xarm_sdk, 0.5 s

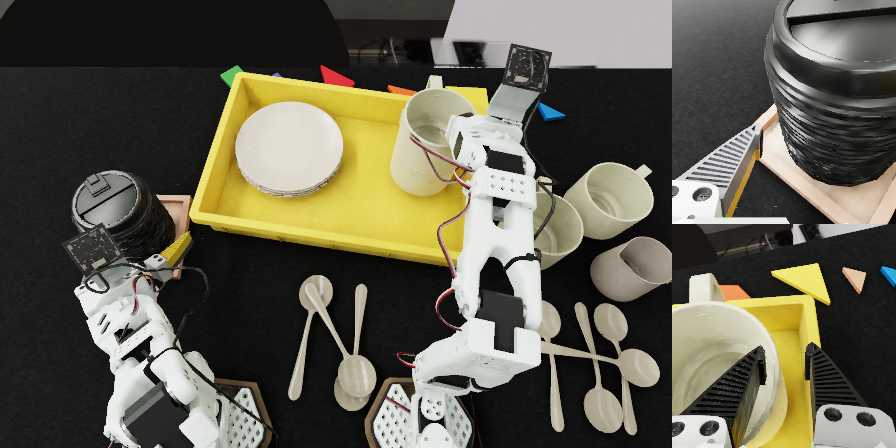R 314 -197 142, 79 -17 -59, -22 -98 -2, 16. L 168 251 59, 66 59 -46, 60 -79 -15, 97. Camera -14 -1 559, 42 -3 -91, -1 -100 3
right.set_servo_cartesian([314.4, -197.1, 142.4, -178.4, -53.8, -13.9])
right.set_gripper_position(126)
left.set_servo_cartesian([168.0, 250.9, 58.7, -162.1, -60.8, 21.5])
left.set_gripper_position(749)

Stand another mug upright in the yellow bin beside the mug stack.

right.set_servo_cartesian([279.5, -231.1, 157.2, -178.1, -51.5, -21.1])
right.set_gripper_position(185)
left.set_servo_cartesian([168.0, 250.9, 58.8, -162.2, -60.9, 21.5])
